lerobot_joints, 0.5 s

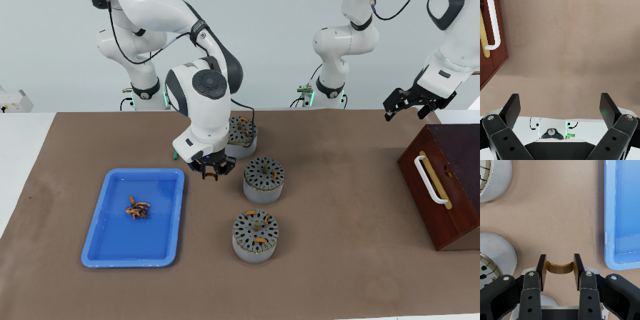R joints 19 18 9 -95 -5 112 39, 568 -118 158, -3 -5 -100, -16 -99 5, 34. L joints -2 -1 -3 -94 -1 86 -4, 518 393 330, -14 0 -99, 4 -100 0, 88. Camera 1037 -77 865, -59 5 -80, 5 100 3
{"right_j1.pos": 19.3, "right_j2.pos": 18.4, "right_j3.pos": 8.8, "right_j4.pos": -95.5, "right_j5.pos": -4.9, "right_j6.pos": 111.6, "right_j7.pos": 39.4, "right_grip.pos": 39, "left_j1.pos": -2.5, "left_j2.pos": -1.0, "left_j3.pos": -3.3, "left_j4.pos": -94.0, "left_j5.pos": -0.8, "left_j6.pos": 85.7, "left_j7.pos": -4.3, "left_grip.pos": 100}

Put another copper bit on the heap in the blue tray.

{"right_j1.pos": 9.2, "right_j2.pos": 6.8, "right_j3.pos": 2.7, "right_j4.pos": -118.9, "right_j5.pos": -0.5, "right_j6.pos": 126.0, "right_j7.pos": 22.4, "right_grip.pos": 0, "left_j1.pos": -2.5, "left_j2.pos": -1.0, "left_j3.pos": -3.3, "left_j4.pos": -94.0, "left_j5.pos": -0.8, "left_j6.pos": 85.7, "left_j7.pos": -4.3, "left_grip.pos": 100}
